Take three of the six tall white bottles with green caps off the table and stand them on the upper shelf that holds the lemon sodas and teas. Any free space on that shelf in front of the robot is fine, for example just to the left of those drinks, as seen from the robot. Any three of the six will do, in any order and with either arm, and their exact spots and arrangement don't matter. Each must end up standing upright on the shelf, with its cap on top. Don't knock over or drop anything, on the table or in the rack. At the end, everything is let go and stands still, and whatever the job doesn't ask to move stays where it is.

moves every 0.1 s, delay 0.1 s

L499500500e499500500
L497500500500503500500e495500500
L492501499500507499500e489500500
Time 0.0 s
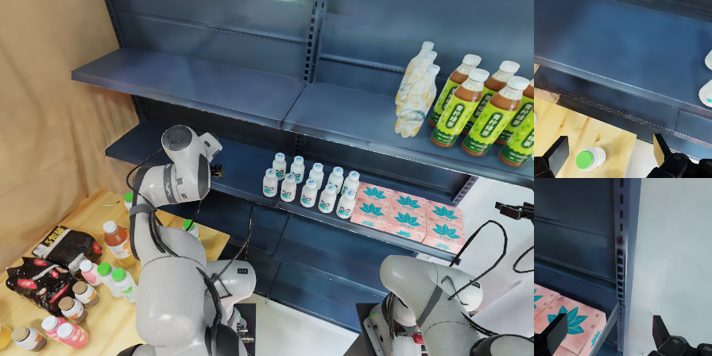C545 R703677402500552585600500500088e611647269 L448677428499586552600501499088e465636276

L487502498500512498500e481500500
L482503498500517498500e472500500
L480505497501521497500e463501501
L479509497501525497500e456501502
L477513496501527497500e452502504
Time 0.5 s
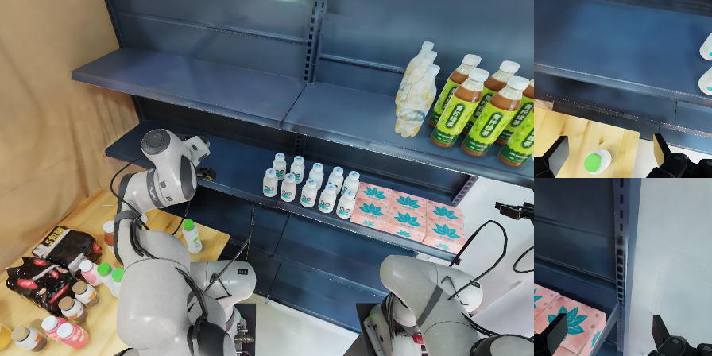C545 R703677402500552585600500500088e611647269 L442679427509585552599500484088e460637275

L475519495502529496500e449503505
L473524495503531496500e448505507
L473530494503531496500e447506509
L474536493504531496500e448508510
L476541492505531496500e450509511
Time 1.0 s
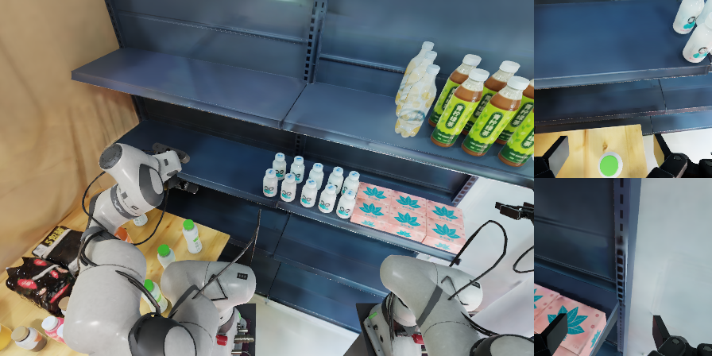C545 R703677402500552585600500500088e611647269 L430690424533581549586496449088e444639276

L479545491506530496500e453510512
L482547489506528496500e456511512
L485547488506526496500e460512512
L488545488506524496500e464512511
L490542488506521497500e468511511
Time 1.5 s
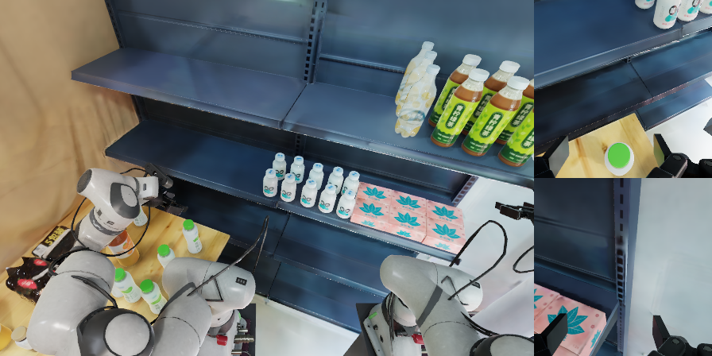C545 R703677402500552585600500500088e611647269 L424708420552574542565497424088e430643279

L492536489505518497500e473509510
L494529491504514498500e479507509
L495519493503511499500e484505507
L496511496501507500500e489502506
L496505498500505501500
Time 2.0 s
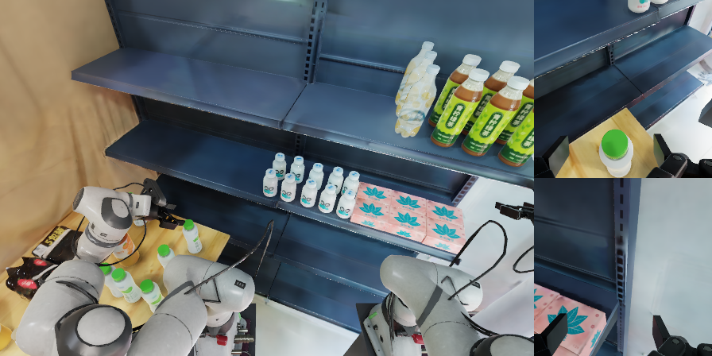C545 R703677402500552585600500500088e611647269 L423719417560570539554500416088e424645281

L497502499499504501500
L497502499499504501500
L497502499499504501500
L497502499499504501500
L497501499
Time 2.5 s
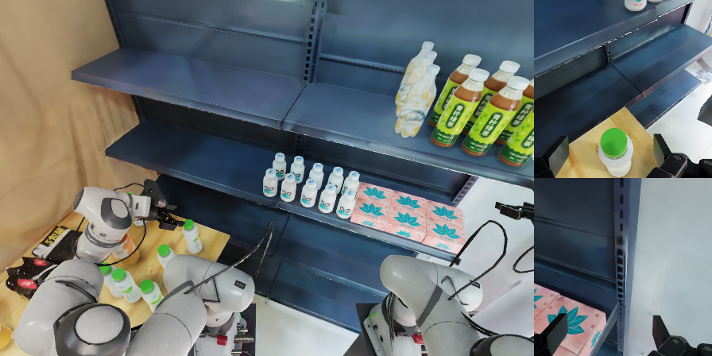C545 R703677402500552585600500500088e611647269 L422719417561570537552500414088e423645281

L497501500
hold
hold
hold
hold
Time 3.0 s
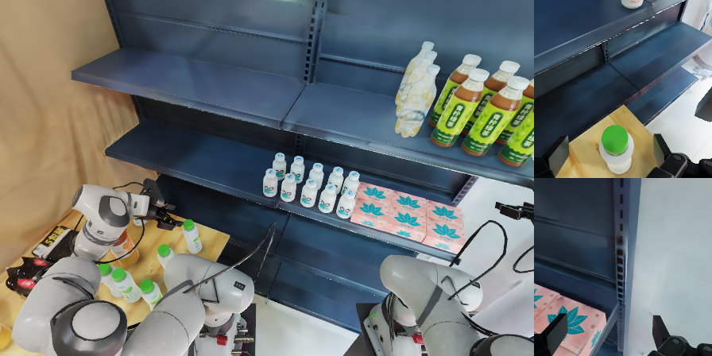C545 R703677402500552585600500500088e611647269 L421719417561571535550500413088e421645283

L506512503500499500481
L511524506500499500481
L516536510501499500482
L519543514501499500491
L517536513
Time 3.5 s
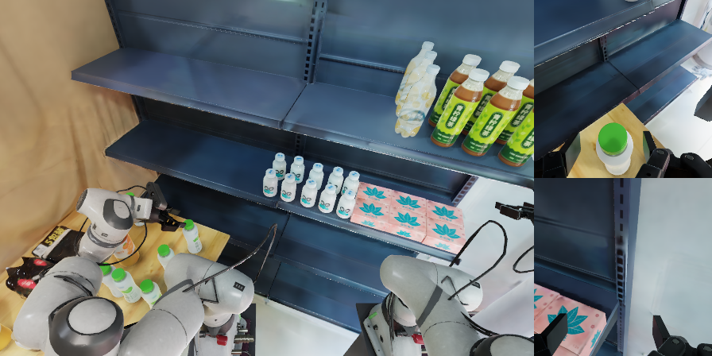C545 R703677402500552585600500500088e611647269 L423726418562571535550499413068e419645284

L513531510
L509527508
L506522506
L504517505
L503511504
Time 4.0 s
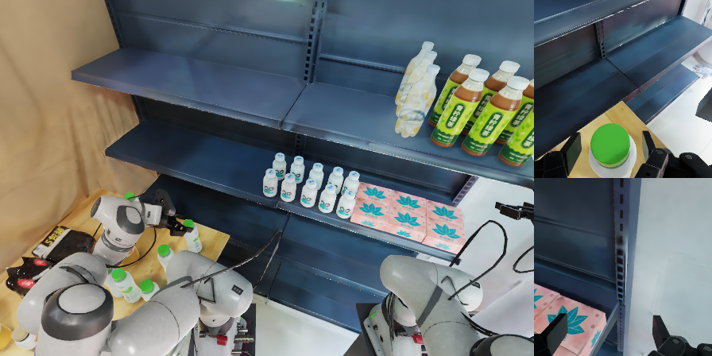C545 R703677402500552585600500500088e611647269 L427736420562571534549498413067e414645289

L503507504
L503504504502498501494
L503503504502498501494
L503503504502498501494
L503502503
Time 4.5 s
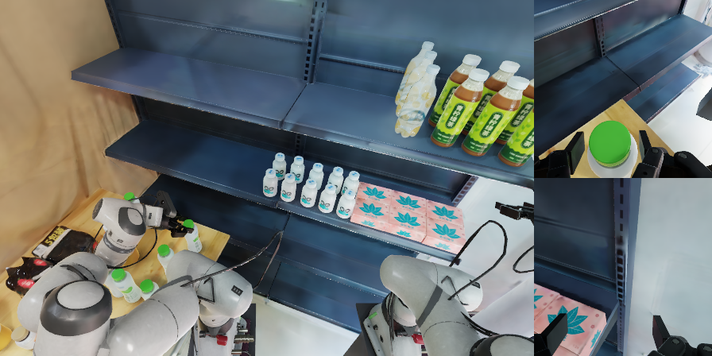C545 R703677402500552585600500500088e611647269 L427738420562571534549499413061e414645290

L503502503501498501460
L503502502501499500460
L502501501501499500460
L500500501500499500460
L499500500500499500460
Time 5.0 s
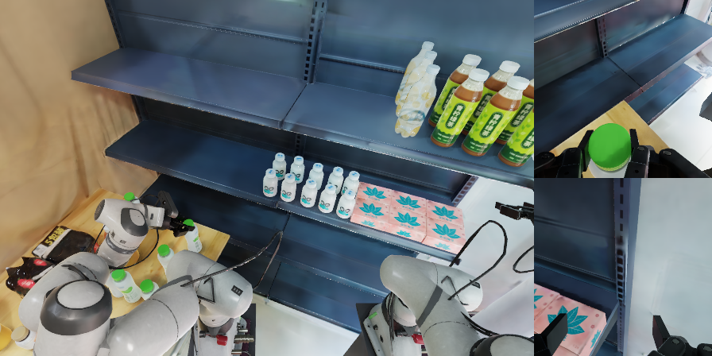C545 R703677402500552585600500500088e611647269 L428739421561571535550500413041e414644290

L499500500500499500460
L499500500500499500460
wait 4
L499493500
L499486500
L499469500
L500453500
L502437500
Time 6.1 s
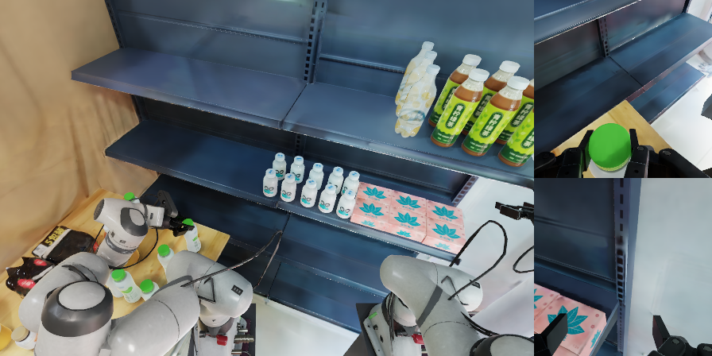C545 R703677402500552585600500500088e611647269 L427736421560572536550502414041e416644289

L503427499
L503433500500500496490
L502441500500500496490
L503457500500500495490
L504468499500500495490
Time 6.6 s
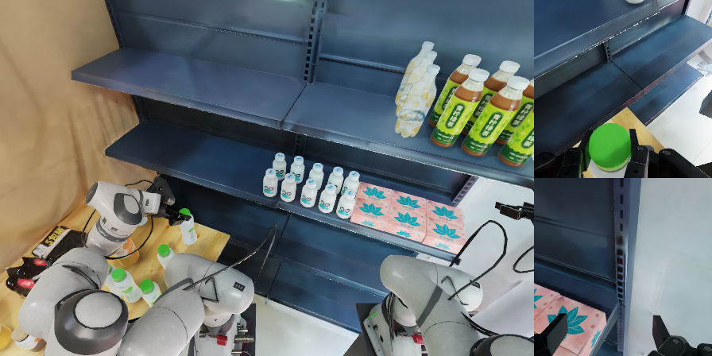C545 R703677402500552585600500500088e611647269 L427721421558573535550502414041e421642285

L505475499500500495490
L505477499500500495490
L505478499500500495490
L505478499500499495490
L504480499500500496490
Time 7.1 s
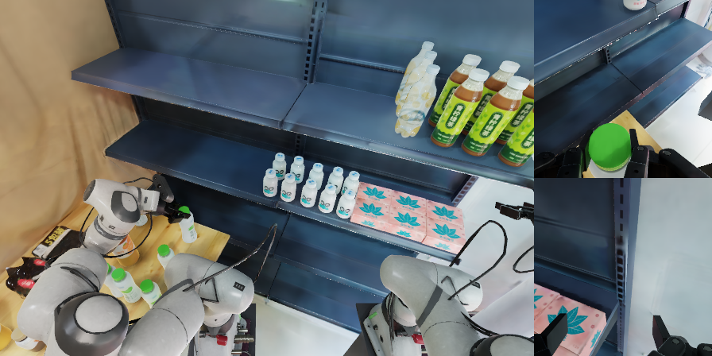C545 R703677402500552585600500500088e611647269 L427718421559572536550501414041e421643285

L503486498
L502493498
L501499499
hold
L500503500
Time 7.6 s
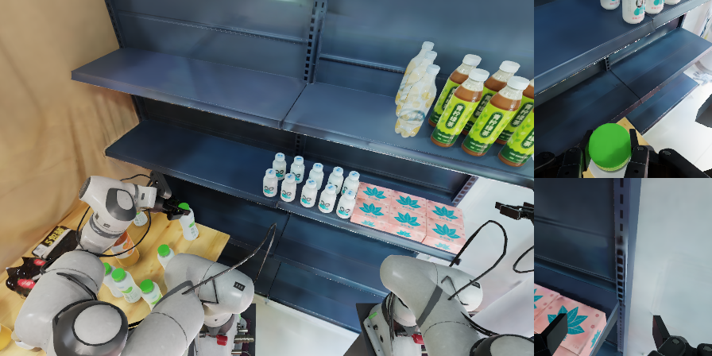C545 R703677402500552585600500500088e611647269 L428713421561570536550500414041e421645283

L500503500
L500503500
L500503500
L500503500
L500503500
L500503500
L500503500
L500502500
L500492501
L501481501
L501459501
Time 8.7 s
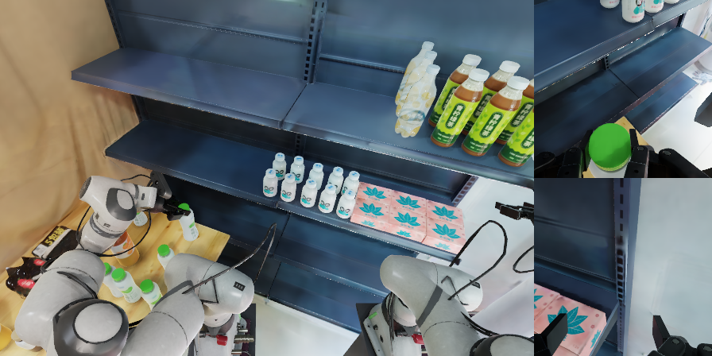C545 R703677402500552585600500500088e611647269 L428713421562570535550499414041e422645283

L500439500
L504423499501498501490
L508416497501497501490
L518417494501495500490
L527420492501495500490
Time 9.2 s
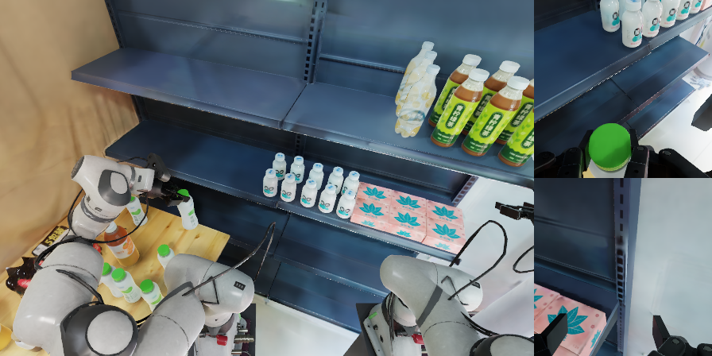C545 R703677402500552585600500500088e611647269 L432689422561571536552500414041e425644281

L537427490501494500490
L545432489501493500490
L550436488500492500490
L552439487500491500490
L553441487500491500490
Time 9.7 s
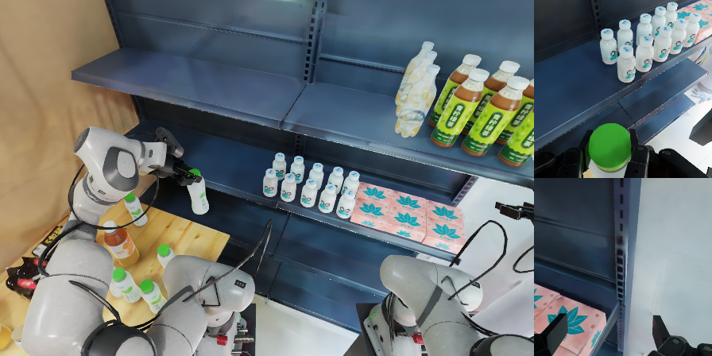C545 R703677402500552585600500500088e611647269 L449663419558571540558500418041e431645277

L553442488501490500490
L552442488501490500490
L551441490501490500490
L550440491501489500490
L550439493500489500490
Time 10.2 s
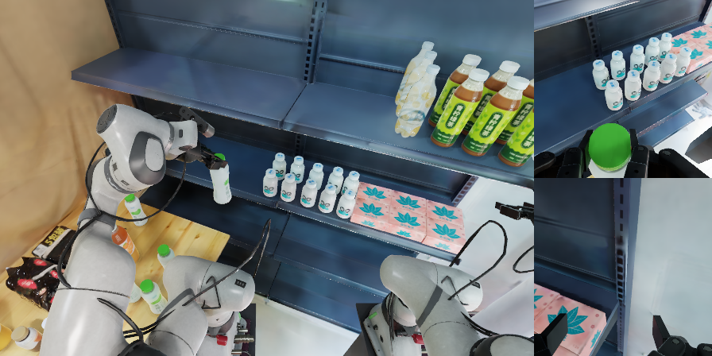C545 R703677402500552585600500500088e611647269 L469645415554571546565500424041e436646274

L550439494500489500490
L550438496500490500490
L550438498500490500490
L551438500499491501490
L551438501499491501490
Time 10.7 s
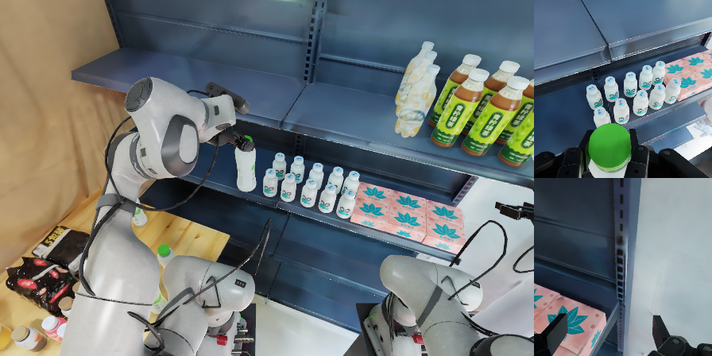C545 R703677402500552585600500500088e611647269 L492621409549569553573500432041e443641275

L552437502498491501490
L551436503498492501490
L551436504499492501490
L551435506499493500490
L552434506499495500490
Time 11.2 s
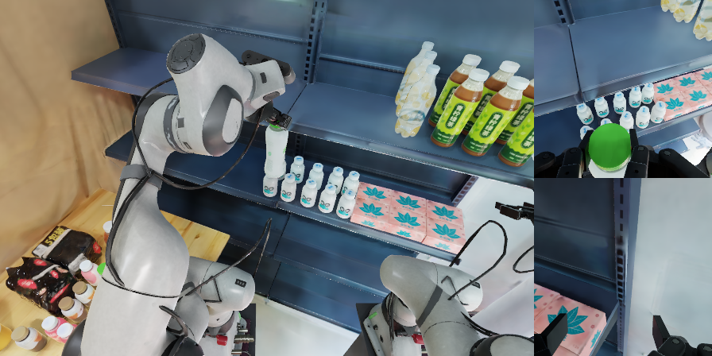C545 R703677402500552585600500500088e611647269 L512602405545570556578501437041e449632281

L549436507499496500490
L547438508499497500490
L539445511499497500490
L533452512
L522462514499497500490
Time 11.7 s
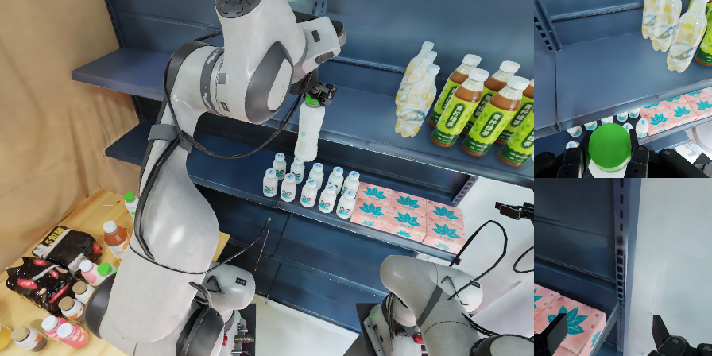C545 R703677402500552585600500500088e611647269 L532582401544570556579500438041e457621292

L514470515500497500490
L505479516500497501490
L499485516500496501490
L496489516501496501490
L494491516501496501490
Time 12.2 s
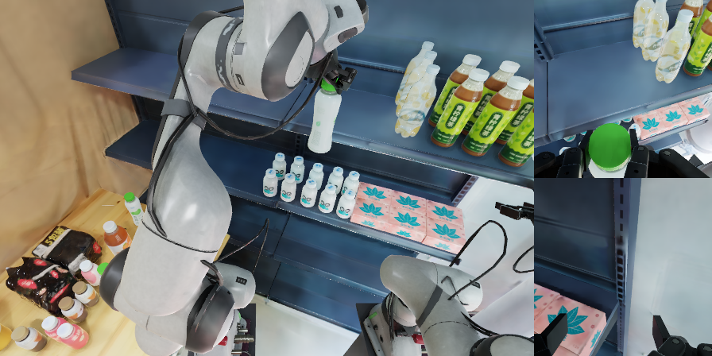C545 R703677402500552585600500500088e611647269 L538577401545571554578499438041e461617299

L494493515502496501490
L493494515502496501490
L494495514501496501490
L497496510
L499497506
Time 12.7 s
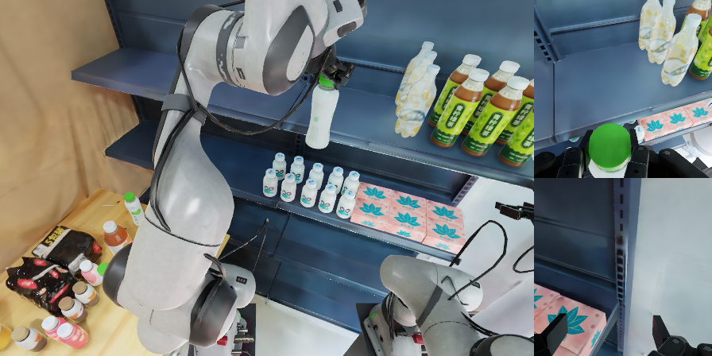C545 R703677402500552585600500500088e611647269 L536575404543571556580500440041e462616300

L500499502
L500500499
L500500498
L500501498
L499501498
L499501498
L499501498
L499501499
L499502499
hold
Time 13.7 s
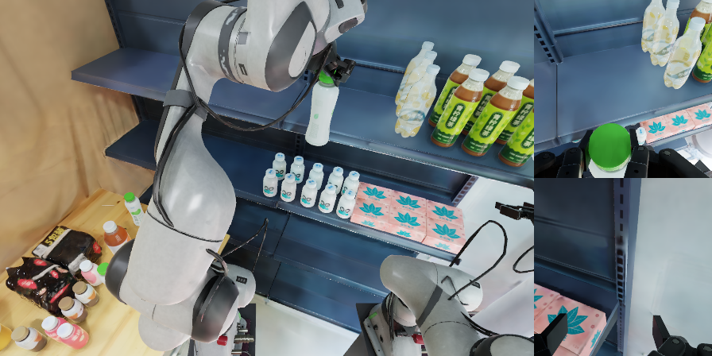C545 R703677402500552585600500500088e611647269 L536574405542571557580500441041e462615302

hold
L507502506
L515502512
L527502521
L536500529
L542497535
L544495538
L544493539
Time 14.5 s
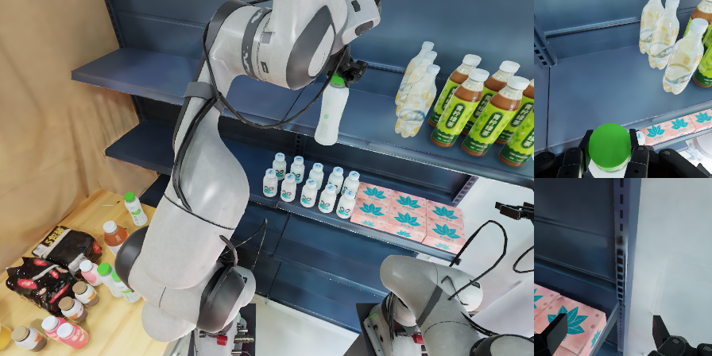C545 R703677402500552585600500500088e611647269 L545577411541572556581500441041e465613307

L543491538502501498490
L534490530
L534489530
L535489530
L540490533
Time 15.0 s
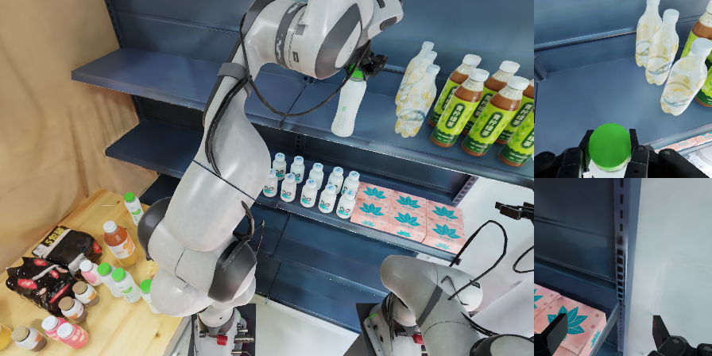C545 R703677402500552585600500500088e611647269 L559578422540572557581501441041e471610320

L535490529
L536491531500502497490
L537490533500502497490
L538489533500502497490
L538492532500502497490
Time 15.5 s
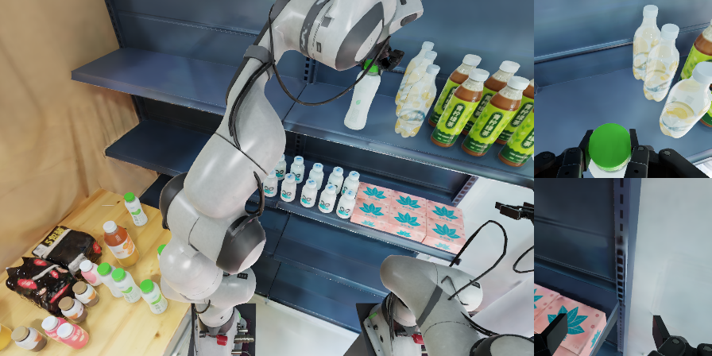C545 R703677402500552585600500500088e611647269 L572578432539572558581503442041e476609334

L535494529499503496490
L527495523498503496490
L517501515498503496490
L511506507498503497490
L506508502
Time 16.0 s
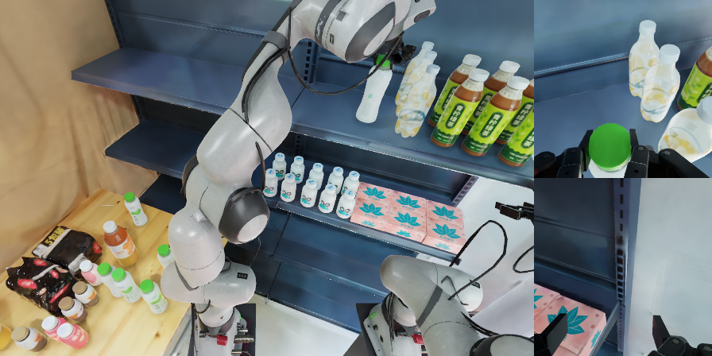C545 R703677402500552585600500500088e611647269 L580579440541571557581502441041e479609347

L505508498
L503509499
L499508500
L498508501
L497508501
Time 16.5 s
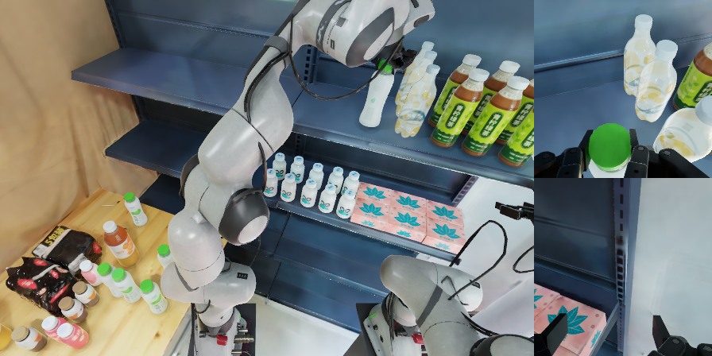C545 R703677402500552585600500500088e611647269 L582583440543572555580499440041e478609346

L496509502
L496507502
L496505502
L496502502
L496500501
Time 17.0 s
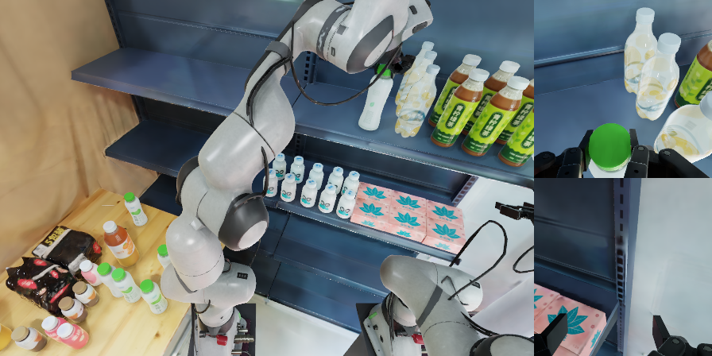C545 R703677402500552585600500500088e611647269 L582585440542572556581499441041e478609343

L496500501
L497500502
L497500502
L498500501
hold
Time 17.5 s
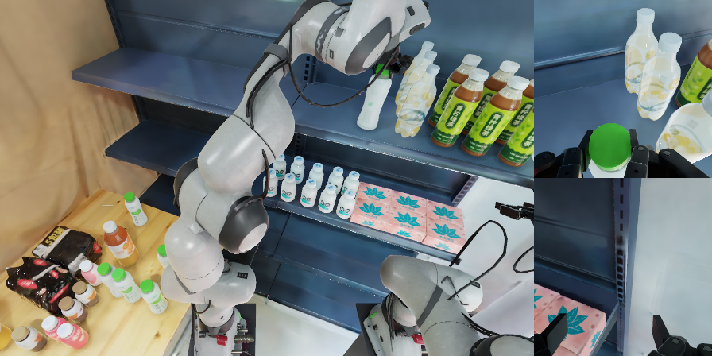C545 R703677402500552585600500500088e611647269 L581585440543571556580500440041e477608341

hold
L501500499500500500530
L501500500500500500530
L501500500499500500530
L500502500499500500524
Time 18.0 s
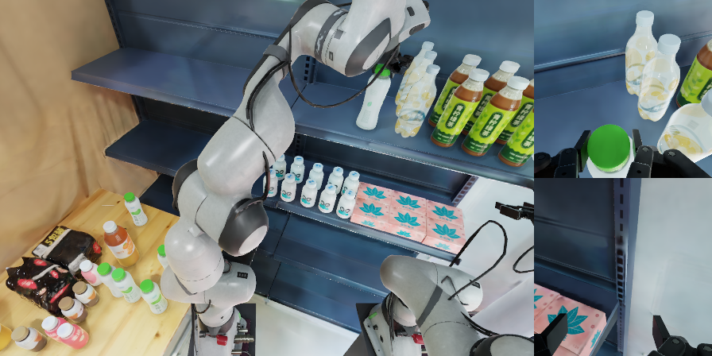C545 R703677402500552585600500500088e611647269 L581584440543570557580500440051e477608340

L501504500498500501515
L501504500498500501506
L501504500
L501504500
L501503500
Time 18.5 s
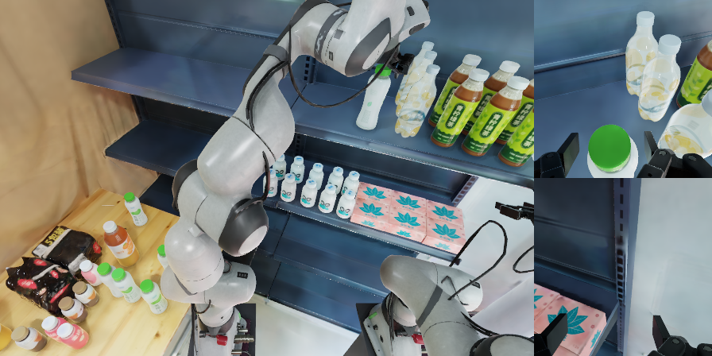C545 R703677402500552585600500500088e611647269 L581585440543570557580500440071e477608340

hold
L502499499
L502498499
hold
L497495495
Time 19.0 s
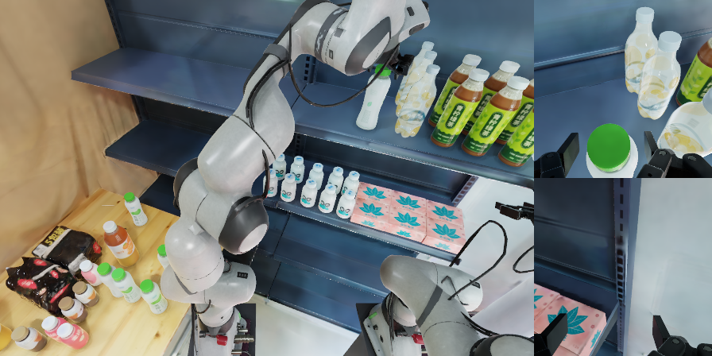C545 R703677402500552585600500500088e611647269 L581585440543571556579500439071e477608341

L493492491
L485483481
L479476471
L473471464
L470468460
